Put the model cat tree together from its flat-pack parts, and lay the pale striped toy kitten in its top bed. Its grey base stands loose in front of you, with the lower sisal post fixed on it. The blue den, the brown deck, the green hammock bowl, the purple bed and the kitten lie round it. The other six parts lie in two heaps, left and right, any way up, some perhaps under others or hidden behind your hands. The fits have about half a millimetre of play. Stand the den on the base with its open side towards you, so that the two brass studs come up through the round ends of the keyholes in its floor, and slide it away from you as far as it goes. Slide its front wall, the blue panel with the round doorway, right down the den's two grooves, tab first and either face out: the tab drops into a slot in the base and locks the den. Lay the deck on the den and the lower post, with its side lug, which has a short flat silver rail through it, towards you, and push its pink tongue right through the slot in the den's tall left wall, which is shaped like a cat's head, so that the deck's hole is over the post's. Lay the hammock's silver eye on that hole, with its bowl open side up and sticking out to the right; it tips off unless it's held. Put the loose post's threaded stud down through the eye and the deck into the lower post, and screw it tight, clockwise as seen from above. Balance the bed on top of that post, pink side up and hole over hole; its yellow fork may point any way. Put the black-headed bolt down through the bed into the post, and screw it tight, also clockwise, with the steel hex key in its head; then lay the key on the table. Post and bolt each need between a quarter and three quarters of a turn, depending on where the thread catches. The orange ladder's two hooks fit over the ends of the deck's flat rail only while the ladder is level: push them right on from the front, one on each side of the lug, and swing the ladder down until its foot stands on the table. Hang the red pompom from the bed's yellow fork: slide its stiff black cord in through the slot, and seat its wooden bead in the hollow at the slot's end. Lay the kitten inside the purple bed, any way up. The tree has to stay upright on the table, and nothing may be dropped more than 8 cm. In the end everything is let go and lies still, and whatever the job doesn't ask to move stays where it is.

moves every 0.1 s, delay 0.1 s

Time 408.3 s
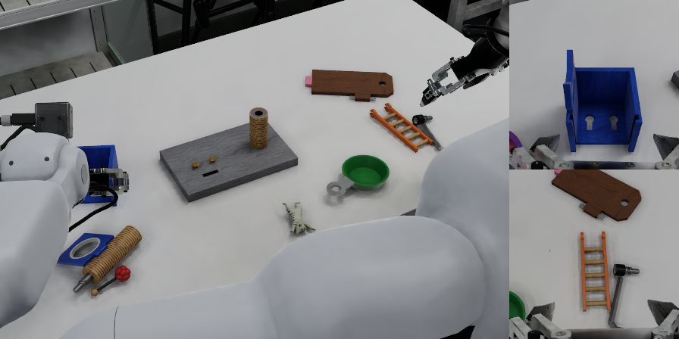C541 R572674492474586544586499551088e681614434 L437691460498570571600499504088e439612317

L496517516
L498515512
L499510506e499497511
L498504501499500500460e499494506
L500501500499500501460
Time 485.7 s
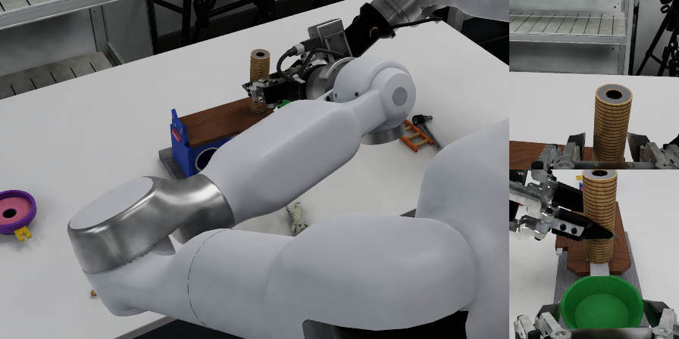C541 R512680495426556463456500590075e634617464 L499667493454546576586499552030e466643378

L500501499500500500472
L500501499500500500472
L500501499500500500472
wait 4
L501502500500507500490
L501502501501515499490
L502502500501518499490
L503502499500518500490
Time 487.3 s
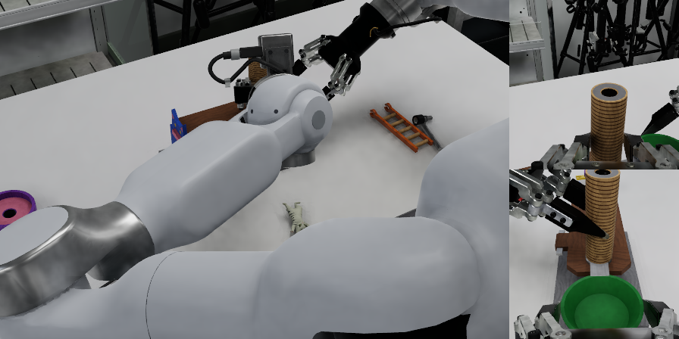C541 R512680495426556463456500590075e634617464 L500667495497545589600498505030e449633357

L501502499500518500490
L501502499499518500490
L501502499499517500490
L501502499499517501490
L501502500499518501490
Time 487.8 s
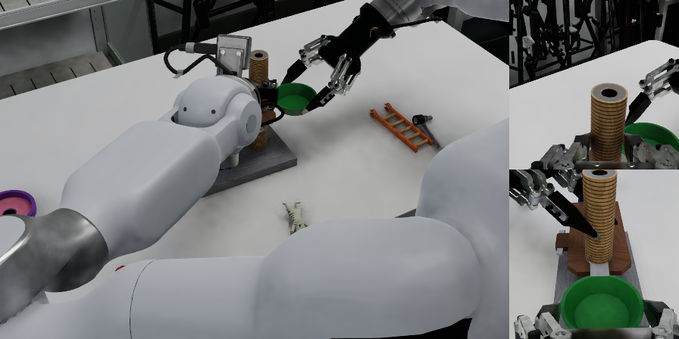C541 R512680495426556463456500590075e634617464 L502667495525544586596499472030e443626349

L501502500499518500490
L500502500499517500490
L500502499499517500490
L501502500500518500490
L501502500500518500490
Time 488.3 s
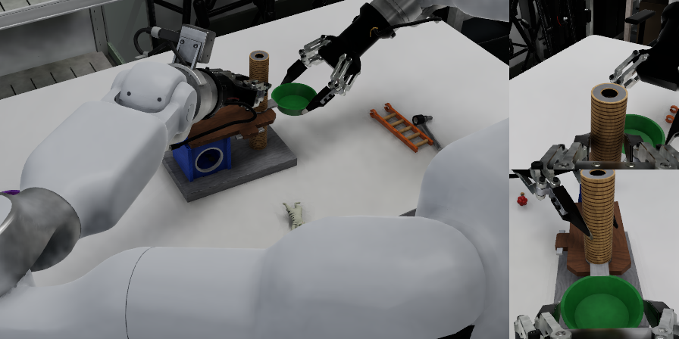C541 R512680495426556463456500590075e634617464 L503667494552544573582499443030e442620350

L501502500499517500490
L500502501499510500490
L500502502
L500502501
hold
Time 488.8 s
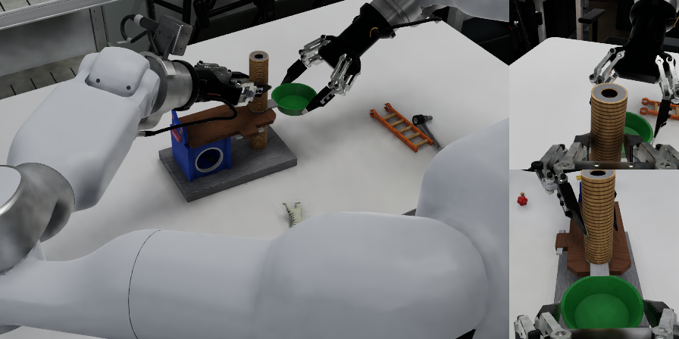C541 R512680495426556463456500590075e634617464 L504667494563545564572499431030e444618356

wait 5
L500502500500506499490
L501502499501512498490
L500502499500515499490
L500503499499515500490
L500503500499515500490
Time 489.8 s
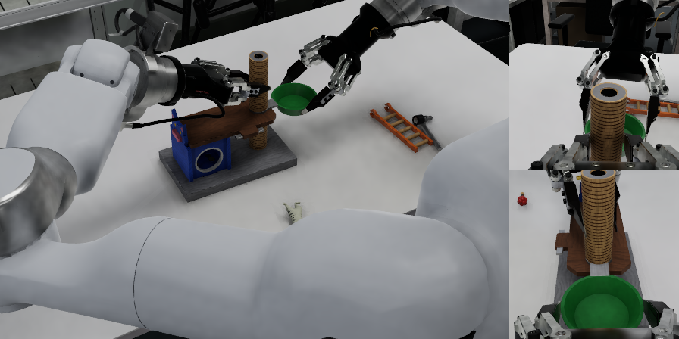C541 R512680495426556463456500590075e634617464 L504667493575543551557499418030e447618364

L500503499500514500490
L500503499500514501490
L501503499499515501490
L500502500499509501490
L500502500
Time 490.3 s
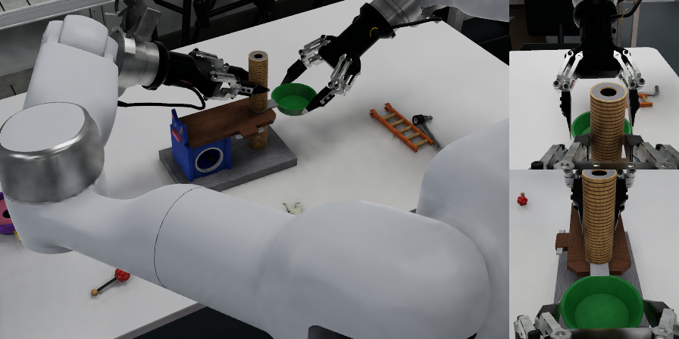C541 R512680495426556463456500590075e634617464 L505668493584543532536499407030e454617377

L501502500
L501502500
L501502500
L501502500
L501502500
L501502500
L501502500
L501502500
L501502500
L501502500
L501502500
L501502500500500500521
L501502500500500500521
L501502500500500500518
L500498500500500499506
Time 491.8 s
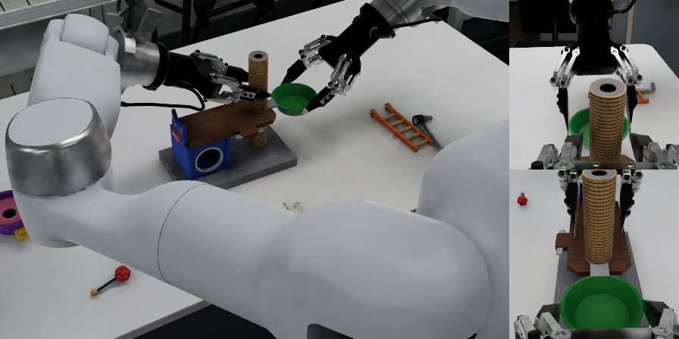C541 R512680495426556463456500590075e634617464 L505669493584544532536498407049e455617379

L500497501
L500498501
L501497500
L500496501501492499500
L499494502502485499500
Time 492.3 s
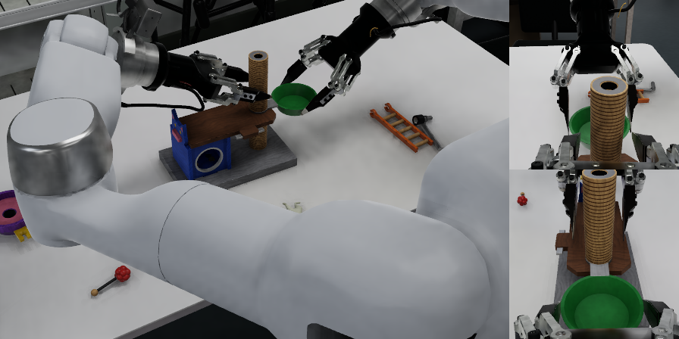C541 R512680495426556463456500590075e634617464 L504669494582544536541498409049e453618375

L501495496501483499500
L507495495501484499500
L508495496501484499500
L506495496501484498500
L506495496500484498500
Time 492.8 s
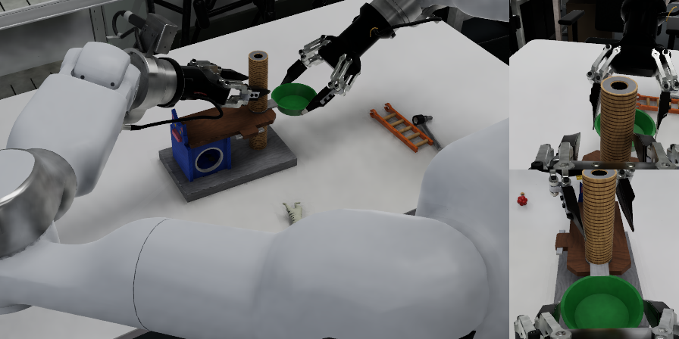C541 R512680495426556463456500590075e634617464 L502669495565543562569500428049e445619358

L505496496500483499500
L506495497501483499500e497514477
L506496496501484499500e499517481
L506496497500484498500
L506496497500483499500
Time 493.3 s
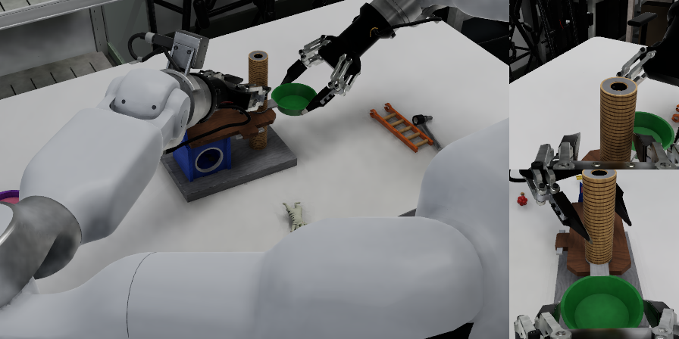C541 R512680495426556463456500590075e634617464 L500669495541543580589499454049e443625348

L506496497501483499500
L506496497501484499500
L506497498500484499500
L506497498500484498500
L506497498500483498500
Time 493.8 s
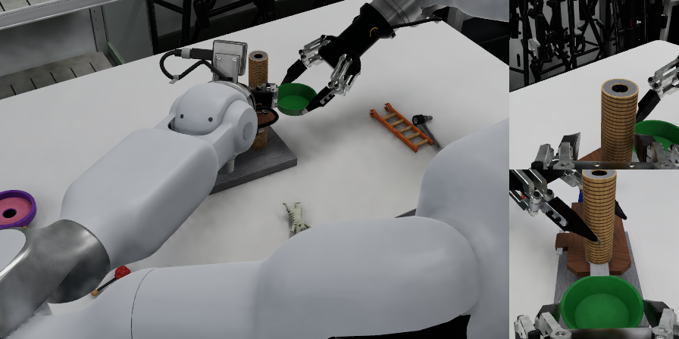C541 R512680495426556463456500590075e634617464 L499668495513543589599500486049e446632349

L506497499500483499500
L506496500501484499500
L505497500501483499500
L504499499500483498500
L506498499500483498500
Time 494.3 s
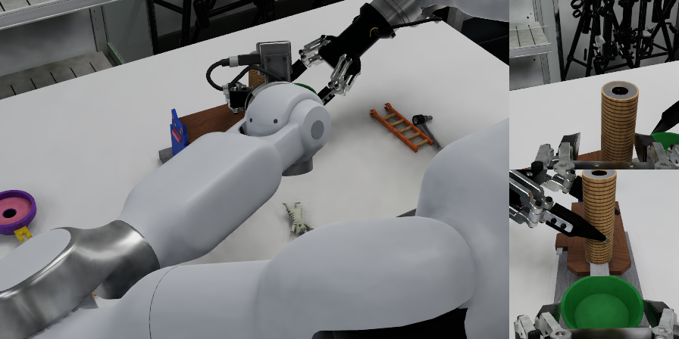C541 R512680495426556463456500590075e634617464 L498668494483543589598500519049e454642359

L503498500501483499500
L504500501501483499500e532524527
L500501500500482499500e535524527
L501501500500482498500
L500500501500490499500
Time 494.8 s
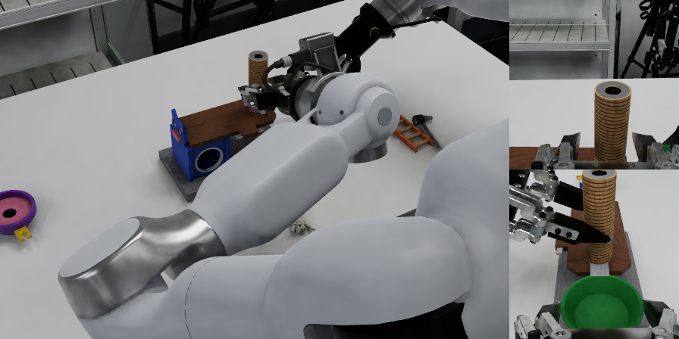C541 R512680495426556463456500590075e634617464 L498668493455542579587499550049e467651371

hold
L497500500
L498499500
L498499500
hold
hold
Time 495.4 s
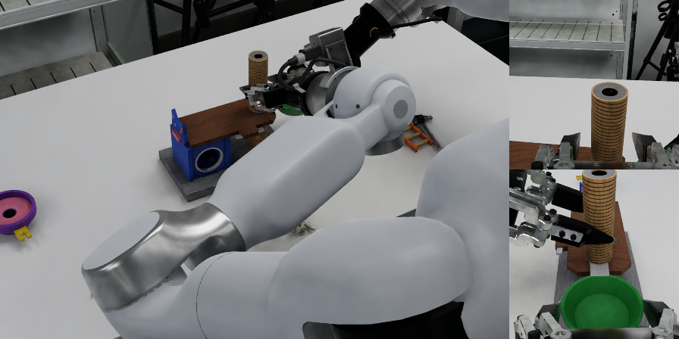C541 R512680495426556463456500590075e634617464 L498668493454543578586499551049e471652375

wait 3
L500500500500500500487
L500499500500500500487
L500499500500500500460
L500499500500500500461
L499500500500499500472
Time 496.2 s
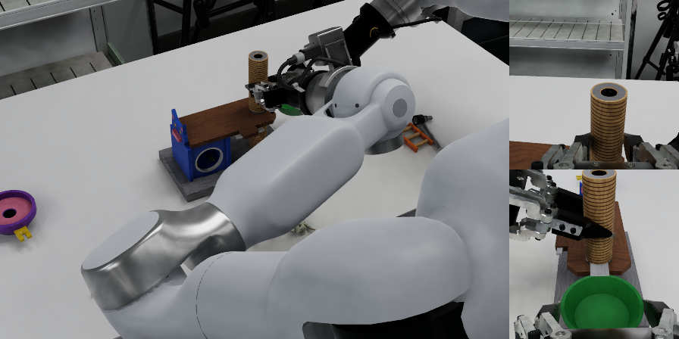C541 R512680495426556463456500590075e634617464 L498668493454543578586499551030e471652375

L499500500500499500472
L499500500500499500472
hold
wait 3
L500501500500507500490
L501503501500513500490
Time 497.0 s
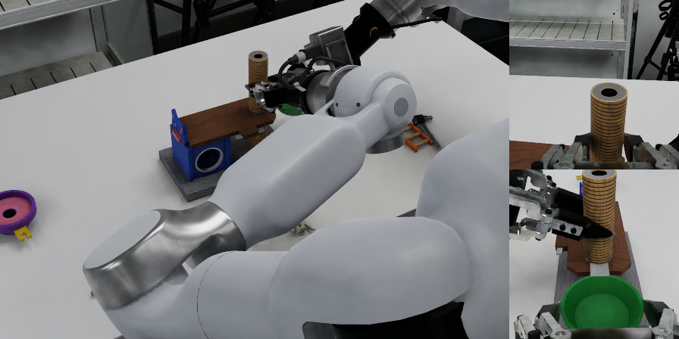C541 R512680495426556463456500590075e634617464 L498668494456543579587499549030e469651373

L501502500500516500490
L501502499500516500490
L501502499500516500490
L501502499500516500490e479489472
L501502498499516500490e480488473
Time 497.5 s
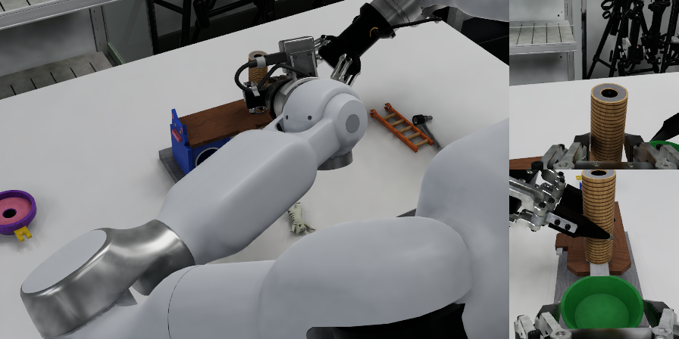C541 R512680495426556463456500590075e634617464 L499668495481542589598498522030e457646361

L501502498499516500490
L501502498500516501490
L501502498500516501490
L501502498499516500490
L501502498499516500490
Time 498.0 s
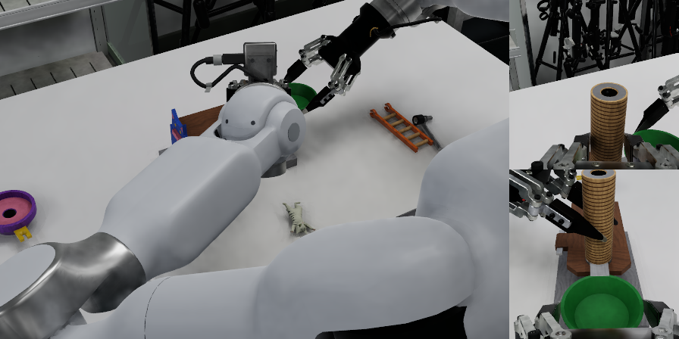C541 R512680495426556463456500590075e634617464 L501668495507542590600498493030e449639351

L500502499500509501490
L499502499
L500502499
L500502499
L500502499
L500502499
L500502499
L500502499
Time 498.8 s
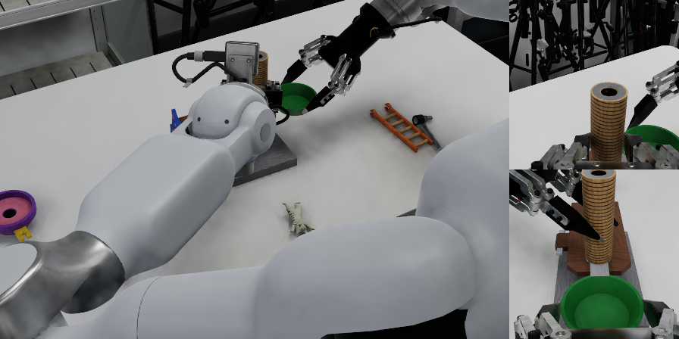C541 R512680495426556463456500590075e634617464 L501668495514542590599499485030e447635348

L500502499
L500502499
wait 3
R500500500500500500514 L499501499499501500522
R500500500500500500514 L499501499499501500522
R500500500500500500512 L499501500500500499519
L504496502501500499506
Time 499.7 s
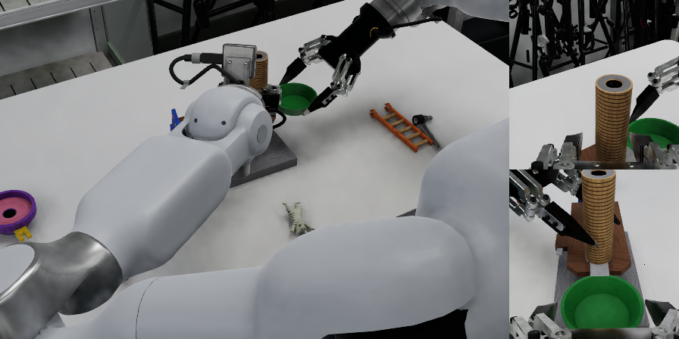C541 R512680495426556463456500590087e634617464 L500669494514543589599499485050e446635347

L504496502
L504496502
L505495502
L505495502
L505495502
L505495502
L504495502
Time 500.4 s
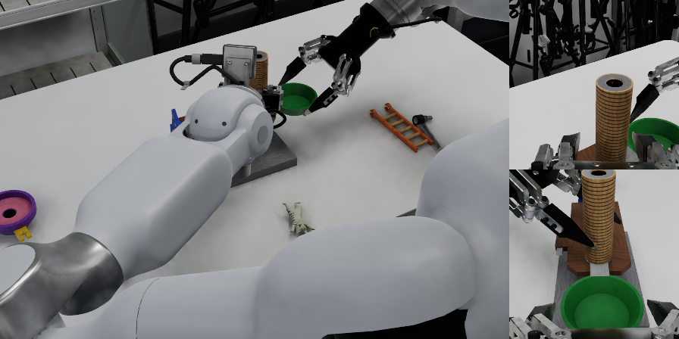C541 R512680495426556463456500590087e634617464 L500669494514543589599499485050e446635347

L503496501
L502498501
hold
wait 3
R503497502 L499498496
R506494504 L498496492
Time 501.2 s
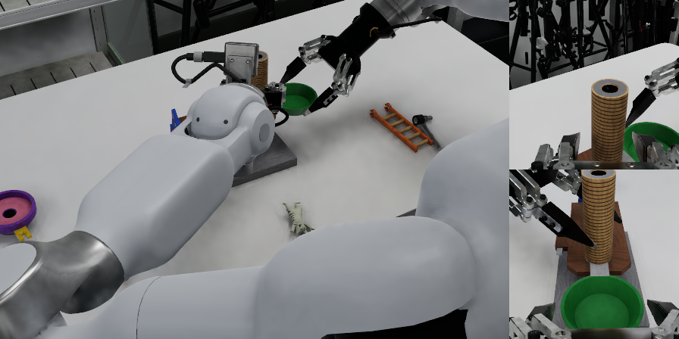C541 R512680495426556463456500590087e635616464 L501668494514543589599499485050e446635346

R519485510501500499500 L496490478
R530478515501500498500 L494486467
R540487515508499486500 L478490464498497500500
R544501510515498475500 L463496466496494500500
R540503502518497472500 L451501470495493500500
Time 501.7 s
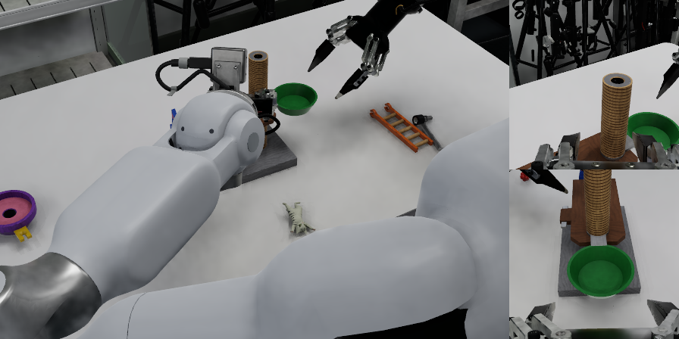C541 R529677502439574471455499589087e640608463 L492664481511545589599498489050e443630334

R540507499517496471500 L450503472494492500500
R540509498516496471460 L448507473494492500538
R539508499517496471460 L449507474495492500538
R539509498517496470460 L447511473494492500528
R539509498517496470472 L447513473494492500510
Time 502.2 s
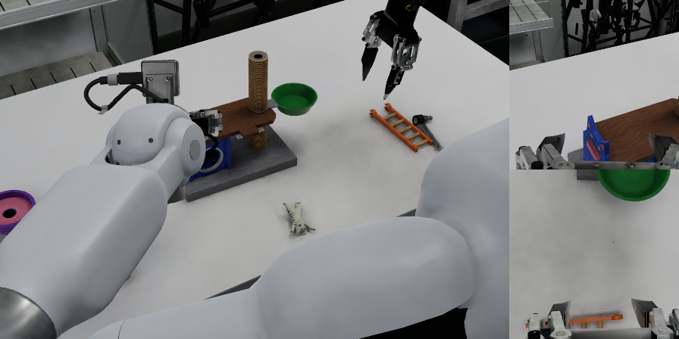C541 R553683505489599497451497587047e639593463 L467667467500553585600497502087e441622317

R534508499514497474484 L447515474494491500500
R529507498512497477493e473469501 L448518474494491500500
R522506499509498484500e476470500 L449520474494492500500
R516503500506498488500 L448522473494492500500
R509501501503499494500 L449524473494492499500
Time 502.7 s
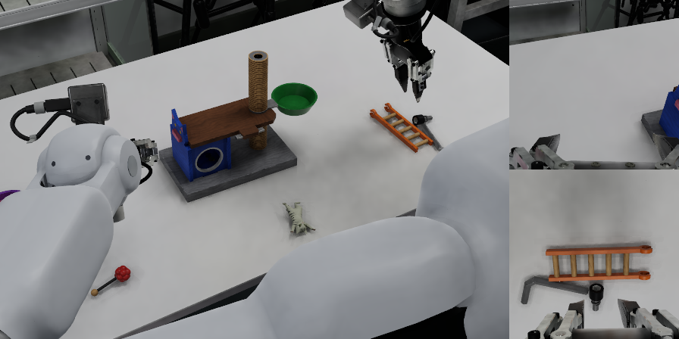C541 R568687506525595517448498585031e629581464 L442675455489561579599497516088e442617307

L450526473493492499500
Re493485497 L450528474493492500500
Re491481496 L450528474494492500500
L456526476495493500500
L461523479495493500500
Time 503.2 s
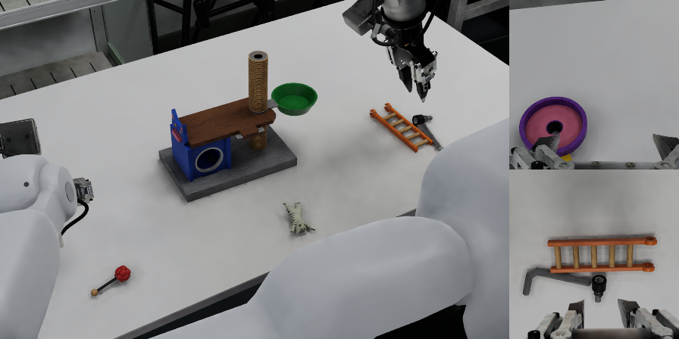C541 R569687506526595518447498585031e626576463 L419687444480568570596498529088e442615302

R499501498 L472517485497495500500
R498501498e491485497 L481512488498497500500
Re491485496 L490507493
R501498502 L494503496e499495501
L498502498e499495501
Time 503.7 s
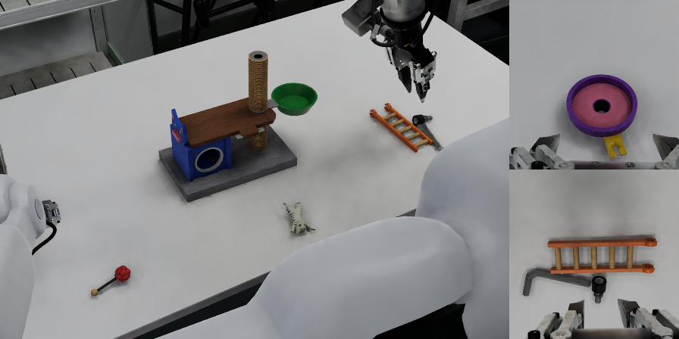C541 R568688505526595518447498585031e623573463 L411692440477570567594499533088e443615302

L498501498
L498500498
L498500498
L498500498
L498501498
L498501498
L499500498
L499500499
hold
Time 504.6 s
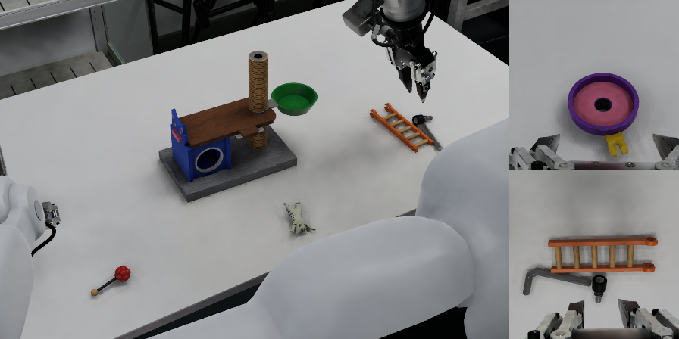C541 R568688505526595518447499585031e623573463 L411692439477570567594499533088e442614303

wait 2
R500506502500505501494 L494503513
R500512504499510502494 L489505527
R501512506499510501495 L489505529
R503515509500511501500e474488498 L488509523
R503520511500514501500 L489515520
